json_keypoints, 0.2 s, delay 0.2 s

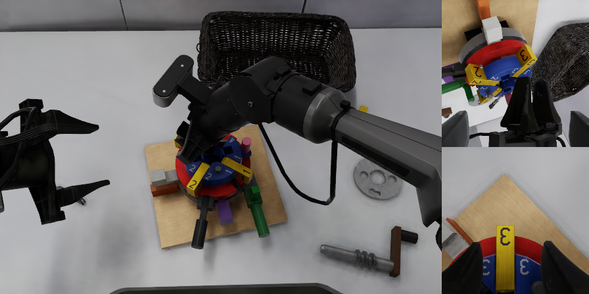R 337 49 142, 27 44 -86, 87 -49 3, 40. L 249 170 218, 44 -59 -68, 89 23 39, 65. Camera -9 9 698, 50 -1 -87, -1 -100 1
{"right": {"points": [304.1, -3.7, 245.2, 310.8, 63.1, 141.4, 362.7, 34.1, 143.1]}, "left": {"points": [196.4, 240.3, 299.6, 287.3, 179.5, 234.7, 211.6, 160.2, 201.9]}}

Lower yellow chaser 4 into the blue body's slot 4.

{"right": {"points": [310.0, -54.9, 286.5, 332.8, -3.9, 176.2, 386.8, -22.2, 195.2]}, "left": {"points": [196.2, 240.3, 299.6, 287.7, 179.5, 235.0, 211.2, 160.0, 201.8]}}
